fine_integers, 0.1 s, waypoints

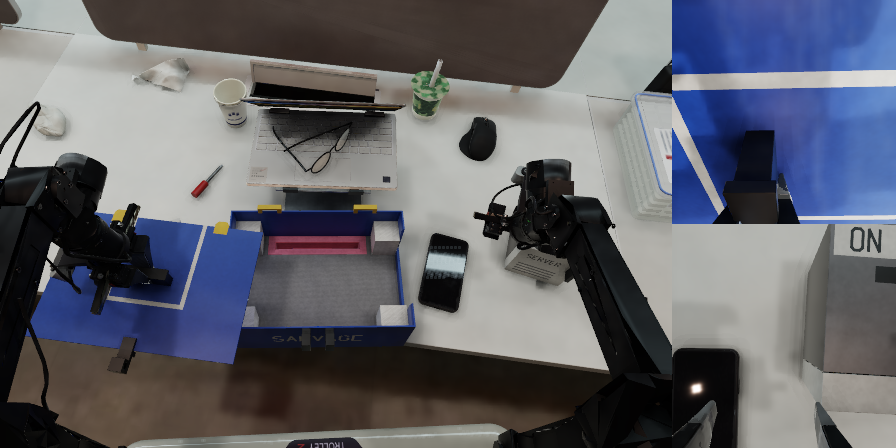R 381 -357 142, 41 -15 -90, -33 -95 1, 55. L 294 271 181, 0 -23 -97, 99 -16 3, 15. Camera 4 8 850, 49 -5 -87, -4 -100 4
38146,-35737,14249,29451,-4930,6752,5491,29359,27127,18110,22569,19130,-2260,1547

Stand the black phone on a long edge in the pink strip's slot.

36163,-32138,12690,29433,-5149,6975,7252,28999,31425,16657,24051,17879,-2297,0
